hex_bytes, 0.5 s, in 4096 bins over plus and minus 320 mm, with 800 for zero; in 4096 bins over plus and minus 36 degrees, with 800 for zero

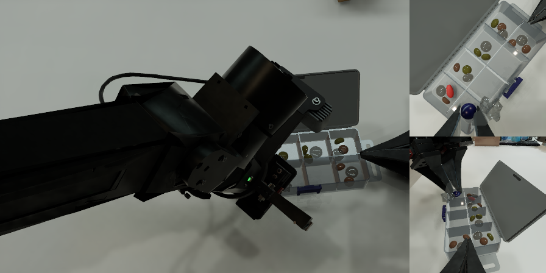R 180 665 351, -97 22 8, 8 0 100, 0. L 59 665 326, 31 89 32, 72 0 -70, 16. Camera 695, 0 87 49, 100 0 0

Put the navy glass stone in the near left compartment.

82A7FF7F27FD8137FBFFF84580277F85E81871FA88
